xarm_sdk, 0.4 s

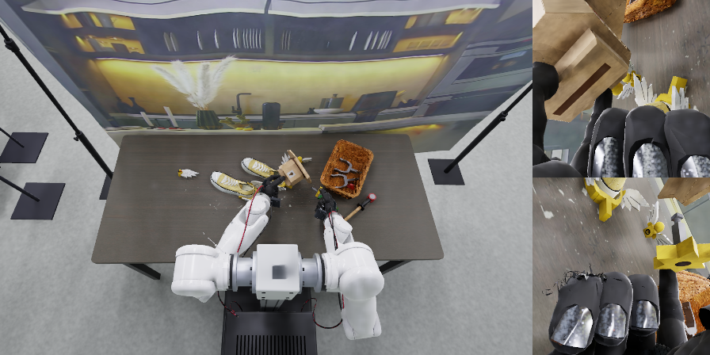R 414 -221 141, 91 33 26, -33 17 93, 38, tips -5 -132 205, 0 -175 197, 2 -128 109, 15 -127 98, 24 -125 89. L 450 -57 186, 56 -79 27, 51 7 -86, 40, tips -22 133 195, -12 179 190, -18 123 105, -6 123 92, 0 126 80. Camera -151 42 1347, 47 -2 -88, 0 -100 2
right.set_servo_cartesian([413.6, -221.5, 141.4, 74.2, 15.0, 105.5])
right.set_gripper_position(352)
right.move_thumb(-4.8, -131.9, 205.1)
right.move_index(0.4, -175.2, 197.5)
right.move_middle(2.3, -128.5, 109.4)
right.move_ring(15.1, -127.0, 97.8)
right.move_little(24.3, -125.1, 89.4)
left.set_servo_cartesian([450.4, -57.0, 185.9, -72.7, 26.1, -136.9])
left.set_gripper_position(382)
left.move_thumb(-21.6, 133.0, 194.8)
left.move_index(-11.8, 179.1, 190.1)
left.move_middle(-18.1, 122.7, 104.8)
left.move_ring(-6.0, 122.8, 92.4)
left.move_little(-0.2, 125.9, 80.1)

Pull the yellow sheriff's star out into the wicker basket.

right.set_servo_cartesian([431.0, -280.0, 150.7, 82.3, 28.1, 117.2])
right.set_gripper_position(0)
right.move_thumb(-5.3, -131.7, 205.1)
right.move_index(0.3, -175.4, 197.6)
left.set_servo_cartesian([433.1, -64.9, 196.3, -66.0, 40.1, -140.0])
left.set_gripper_position(0)
left.move_thumb(-21.8, 133.3, 194.7)
left.move_index(-12.2, 179.6, 190.3)
left.move_little(-0.3, 125.9, 80.1)
